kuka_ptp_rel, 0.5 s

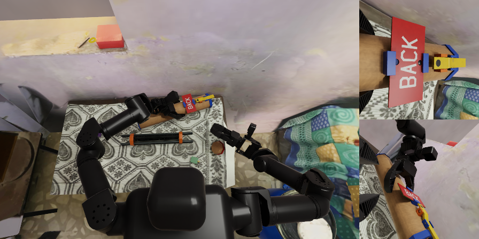R joints -9 -81 55 -113 -99 -19 40, 392 -205 157, 56 83 0, 61 -41 -68, 45. L joints -78 31 -90 -85 59 34 -23, 538 -41 90, 20 -67 -71, -96 -28 0, 78. Camera 72 -13 1153, 35 -1 -94, -4 -100 -1

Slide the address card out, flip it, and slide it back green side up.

R: PTP_REL {A1 6.92, A2 8.82, A3 -4.72, A4 -6.10, A5 -9.40, A6 -4.35, A7 -10.75}
R: GRIP(25.4)
L: PTP_REL {A1 0.03, A2 -0.03, A3 -0.08, A4 0.06, A5 -0.11, A6 0.09, A7 0.09}
L: GRIP(61.6)
